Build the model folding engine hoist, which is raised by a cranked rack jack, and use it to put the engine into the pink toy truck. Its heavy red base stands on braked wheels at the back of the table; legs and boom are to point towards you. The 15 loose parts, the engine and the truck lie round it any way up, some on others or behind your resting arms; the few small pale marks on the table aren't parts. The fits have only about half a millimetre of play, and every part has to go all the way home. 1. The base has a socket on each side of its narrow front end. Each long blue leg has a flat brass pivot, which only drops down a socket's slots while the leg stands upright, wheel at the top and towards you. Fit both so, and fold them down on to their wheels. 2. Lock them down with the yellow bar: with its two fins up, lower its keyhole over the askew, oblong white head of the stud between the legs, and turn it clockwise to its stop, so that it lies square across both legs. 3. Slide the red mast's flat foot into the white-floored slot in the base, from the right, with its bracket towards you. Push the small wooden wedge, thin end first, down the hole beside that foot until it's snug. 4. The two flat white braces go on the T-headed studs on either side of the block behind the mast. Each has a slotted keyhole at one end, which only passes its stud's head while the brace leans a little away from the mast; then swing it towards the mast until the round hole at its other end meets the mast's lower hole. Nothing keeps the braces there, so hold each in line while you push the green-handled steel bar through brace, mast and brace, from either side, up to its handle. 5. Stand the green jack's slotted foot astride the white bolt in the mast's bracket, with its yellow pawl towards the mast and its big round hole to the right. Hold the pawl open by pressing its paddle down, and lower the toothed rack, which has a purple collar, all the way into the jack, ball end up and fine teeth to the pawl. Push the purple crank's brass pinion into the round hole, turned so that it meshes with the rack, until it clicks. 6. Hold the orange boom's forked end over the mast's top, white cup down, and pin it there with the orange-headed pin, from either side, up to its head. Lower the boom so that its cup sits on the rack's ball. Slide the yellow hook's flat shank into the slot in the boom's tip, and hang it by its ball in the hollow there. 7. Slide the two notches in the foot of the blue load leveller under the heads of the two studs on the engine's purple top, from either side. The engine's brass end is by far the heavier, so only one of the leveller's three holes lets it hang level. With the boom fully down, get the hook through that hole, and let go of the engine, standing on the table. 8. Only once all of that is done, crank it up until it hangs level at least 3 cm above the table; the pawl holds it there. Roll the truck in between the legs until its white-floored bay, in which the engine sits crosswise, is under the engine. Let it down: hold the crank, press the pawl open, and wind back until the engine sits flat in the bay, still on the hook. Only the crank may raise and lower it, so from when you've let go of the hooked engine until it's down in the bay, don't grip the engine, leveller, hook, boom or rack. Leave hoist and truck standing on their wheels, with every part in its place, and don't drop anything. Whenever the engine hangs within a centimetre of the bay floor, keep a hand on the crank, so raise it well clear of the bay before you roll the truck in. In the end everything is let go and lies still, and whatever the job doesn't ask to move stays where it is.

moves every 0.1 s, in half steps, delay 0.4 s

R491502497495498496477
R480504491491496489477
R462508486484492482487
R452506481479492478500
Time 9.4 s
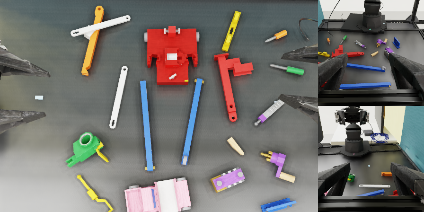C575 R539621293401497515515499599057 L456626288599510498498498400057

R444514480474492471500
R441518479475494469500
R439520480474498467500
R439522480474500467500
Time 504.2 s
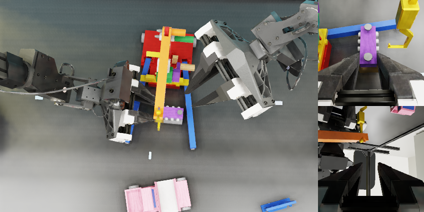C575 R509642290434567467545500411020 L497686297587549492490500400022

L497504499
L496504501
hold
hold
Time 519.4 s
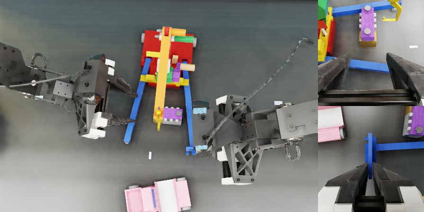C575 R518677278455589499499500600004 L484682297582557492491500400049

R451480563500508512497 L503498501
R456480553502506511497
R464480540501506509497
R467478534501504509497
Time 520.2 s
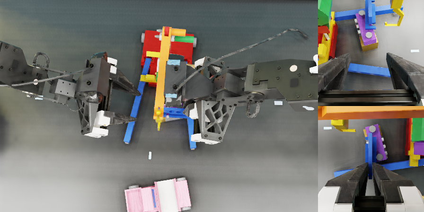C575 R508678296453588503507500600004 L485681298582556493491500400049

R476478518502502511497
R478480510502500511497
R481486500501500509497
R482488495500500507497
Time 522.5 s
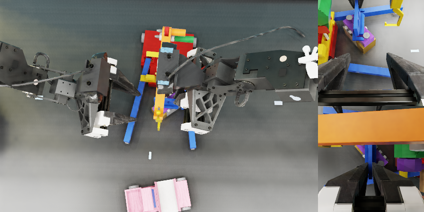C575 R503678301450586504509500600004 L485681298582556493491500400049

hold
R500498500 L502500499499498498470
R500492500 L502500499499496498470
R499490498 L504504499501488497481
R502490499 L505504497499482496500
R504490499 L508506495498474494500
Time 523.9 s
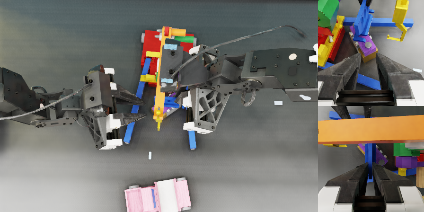C575 R504673300448585505509500600004 L489681297586549514516502401020

R519514504 L509502496502470492500
R517514503 L511502498502468492500
R512514504 L506502501501478494500
R512512504 L501502502499490498500
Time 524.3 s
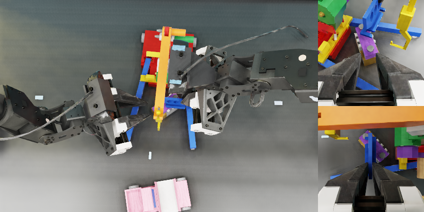C575 R507673299448585504509500600004 L491681297585545528531501405020

R512514504 L499500506
R513514506 L499498503
R509510503
R505506504
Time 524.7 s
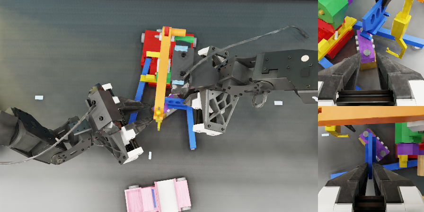C575 R508673299448585504509500600004 L493681296581541541545500411020

R503504505
R502504503
hold
hold
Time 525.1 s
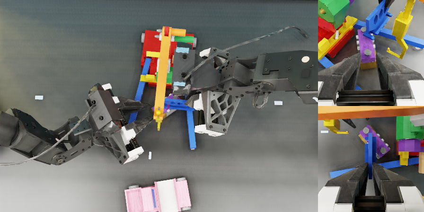C575 R509674299449586504509500600004 L493682296581542541545499411020

hold
hold
hold
hold
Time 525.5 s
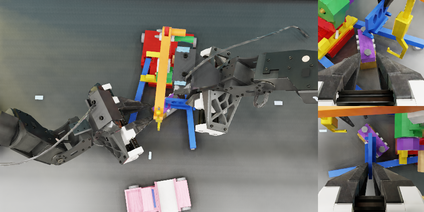C575 R509674299449586504509500600004 L493682296581542541545499411020

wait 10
L503500505
L505502508
L510504508
L512506511
L515508509
L517512508
L516510506
L513512506
L512510504
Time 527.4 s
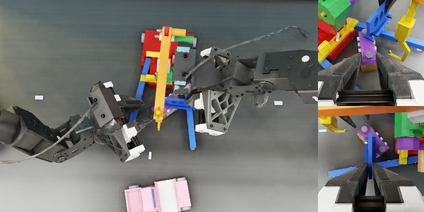C575 R509675299449586504509500600004 L493681297581542541545500411020

L511508502
L508508502
L507506503
L507506503
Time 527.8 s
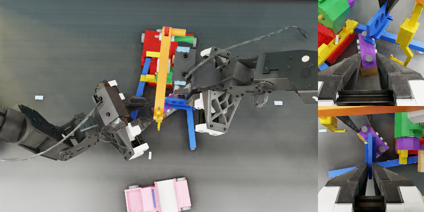C575 R509675299449586504509500600004 L495682298581542541545500411020

L505506504
L506506501
L504504502
L503502501
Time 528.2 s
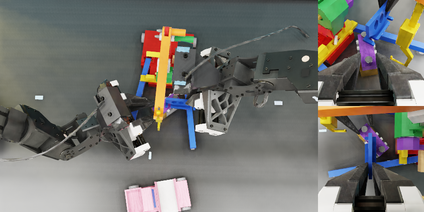C575 R509675299449586504509500600004 L496683298581542541545500411020

hold
hold
hold
hold
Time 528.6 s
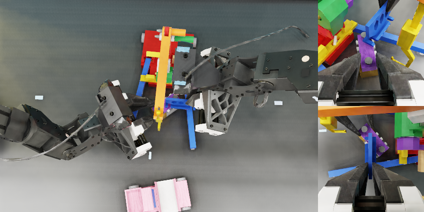C575 R509675299449586504509500600004 L496683299581542541545500411020

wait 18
L500498500500500500480
L501500497500500500480
L500500500500500500492
L500500500500500500492
L500500500500500500492
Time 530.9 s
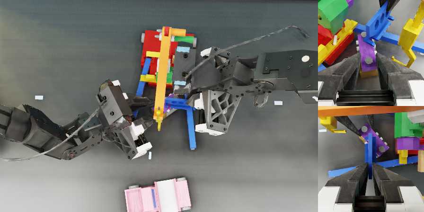C575 R509675299449586504509500600004 L496684299581542541545500411015

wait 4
L500498500502504499492
L501498497502508499492
L499500498500516500492
L494500502501524502492
L493500500501532502492
L493500500501538502492
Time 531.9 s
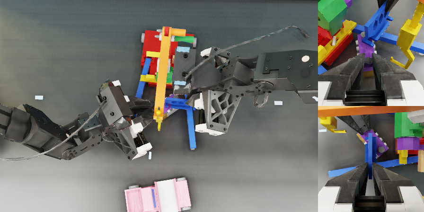C575 R509675299449586504509500600004 L497683298582541540544500410009

L492500498501540502492
L493498497501540502492
L492498495501542502492
L491498494501542502492
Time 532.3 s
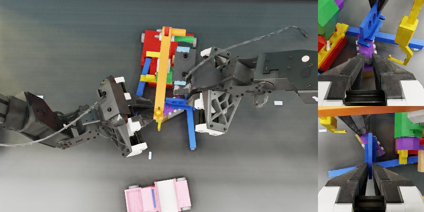C575 R509675299449586504509500600004 L497684298587541527530500405009

L491500494504540502492
L490500492504538502492
L495498496501532502492
L496500498501530502492
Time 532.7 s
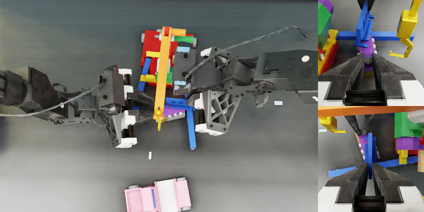C575 R509675299449586504509500600004 L498684297591541505506499400009

L499498498502522499492
L500500500502516499492
L502498499500508500492
hold
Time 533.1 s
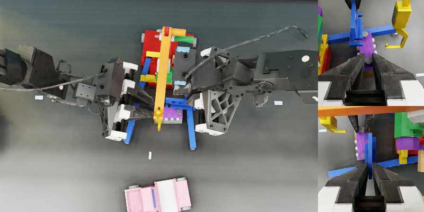C575 R509675299449586504509500600004 L496684296590542485484499401009

hold
L501500504
L502498506
L501498504
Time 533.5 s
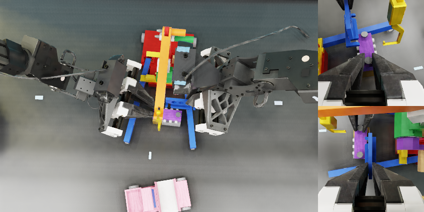C575 R509675300449586504509500600004 L496684296588542477474500403009

hold
hold
hold
hold
hold
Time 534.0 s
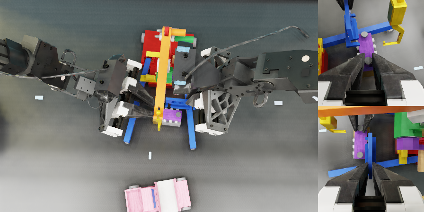C575 R509675300449586504509500600004 L496684296588542477475500403009

hold
L503500501500500500514
L502500499500500500510
L500500500500500500507
hold
L496500498
L494498499
L488496500
L482492502
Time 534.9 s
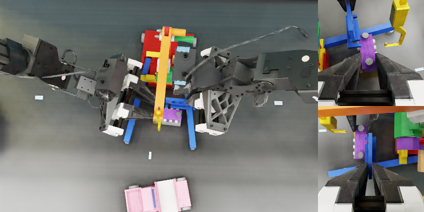C575 R509675300449586504509500600004 L496683296588542477475500403019

L474492505
L472492504
L475494502
L477496501
L476498499501498504500
L476498499500496507500
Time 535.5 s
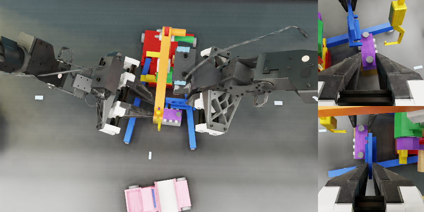C575 R509675300449586504509500600004 L495682297588542477475500403019

L474500500501494509500
L477502498500496507500
L482504495
L488506496
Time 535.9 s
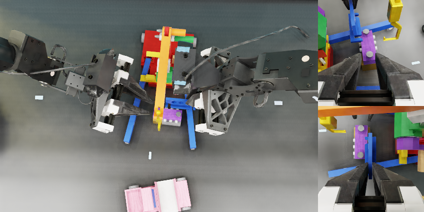C575 R509675300449586504509500600004 L492680297588542478476500403019

L491506497
L491508497
L492506495
L492504495
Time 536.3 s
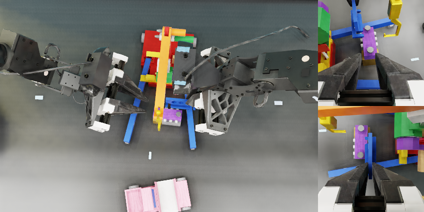C575 R509675300449586504509500600004 L490680298588544480478500402019

L493504497
hold
hold
R497500499 L496502501501496504532
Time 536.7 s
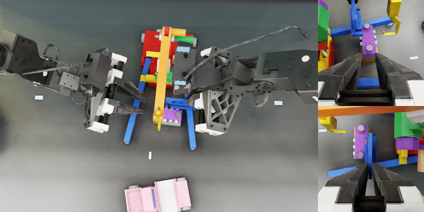C575 R509675300449586504509500600004 L489680298587545480478500402019

R493500497 L491502501501492509532
R487500499 L490500499500490512520
R479500501 L488500493502490513500
R475500502 L490500495502490513500
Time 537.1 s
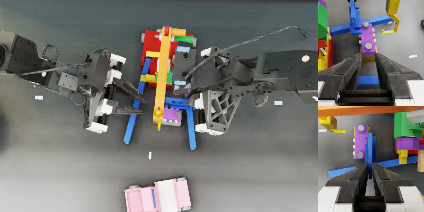C575 R509675300449586504509500600004 L488680298587545481478500402024

R474500500501502502497 L490502495502490511500
R478498500 L492502495501494509500
R479498497 L495502496
R478500495 L499502496
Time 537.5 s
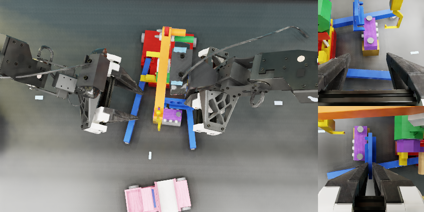C575 R508676300450587504509500600004 L486681298585552486485499401049

R479498497
R481496496 L501500497
R483496497 L501502494
R485496495 L501502494
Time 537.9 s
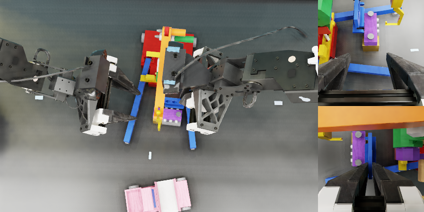C575 R506677301451587505511500599004 L485681298583555490489499401049

R488496496 L502500496
R487494494
R490492495
R492494495
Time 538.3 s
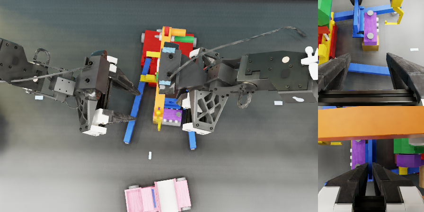C575 R504678301451587505511500599004 L485681298582556490488499401049

R490492495
R490492495
R492492495
R496496498
hold
R497496499
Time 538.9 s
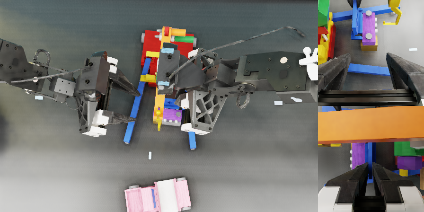C575 R504678301450587505511500599004 L485681298582556490488499401049

hold
hold
hold
hold
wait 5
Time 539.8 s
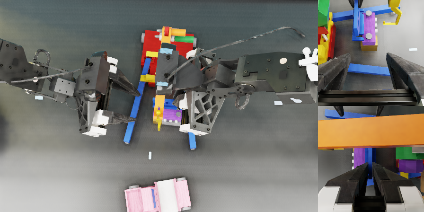C575 R503677300450586505510500599004 L485681298582556490488499401049

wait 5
R501502497
R499504496
R501504494
R501504497
hold
R503506501
hold
hold
R504504499
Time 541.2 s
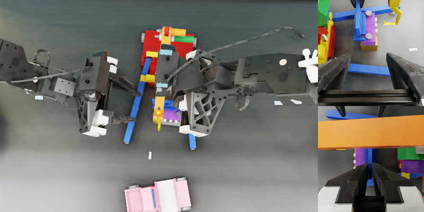C575 R502677300449586505510500599004 L485681298582556490488499401049

R503504501
R504510499501502497497
R504514499501504497497
R504512499
R504508495
R504506495
R504504495
R505506497
R505504497
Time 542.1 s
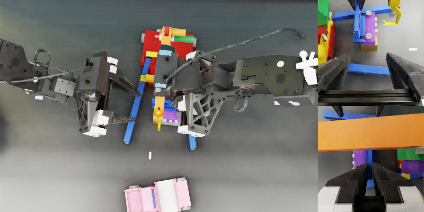C575 R502678300450586506512500599004 L485681298582556490488499401049

R504504495
R504504495
R501502494
R502502496
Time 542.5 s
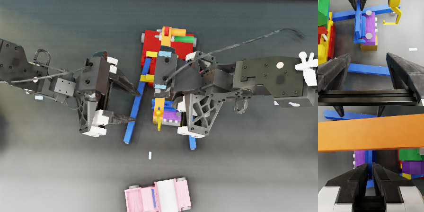C575 R502678300450586506512500599004 L485681298582556490488499401049

R501500497
R499500496
hold
R501500497
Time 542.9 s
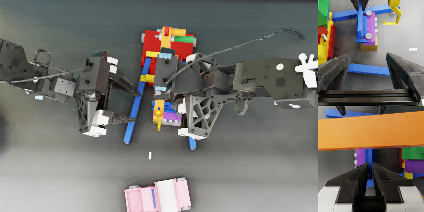C575 R502679299450586506512500599004 L485681298582556490488499401049

R501500497
R499500496
R499498496
R501500494
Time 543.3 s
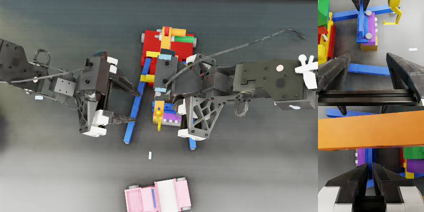C575 R503679298450587506512500599004 L485681298582556490488499401049

hold
hold
hold
hold
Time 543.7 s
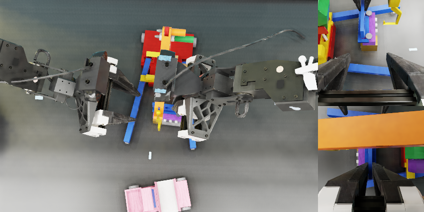C575 R502679298450587506512500599004 L485681298582556490488499401049

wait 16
L512508500
L522514500502502499500
L532522498
L539524494
L541526490
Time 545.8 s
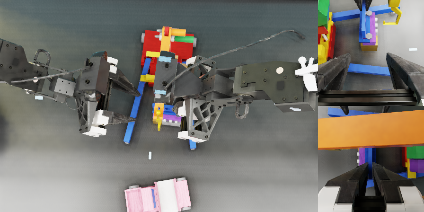C575 R503679298450587506512500599004 L485681298582556490488499401049

L539522491
L529514493
L523510495
L521508496
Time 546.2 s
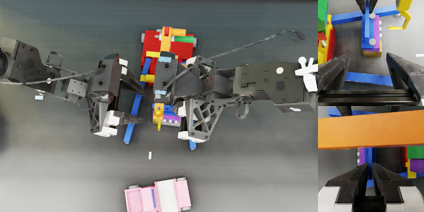C575 R503679297450587506512500599004 L490685298582556490488500401049

L517508496
R499500498 L515504497
R499498498499502503497 L512504500
R499498496 L509500499
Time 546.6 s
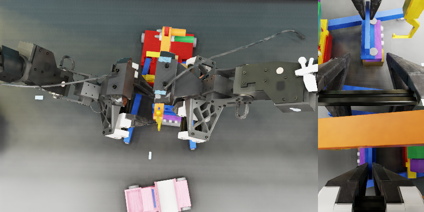C575 R503679297450587506512500599004 L495688298582556490488499401049

R500500493 L506498498
R500500493 L503496498
R500500493 L502496499
R498498494 L502496499
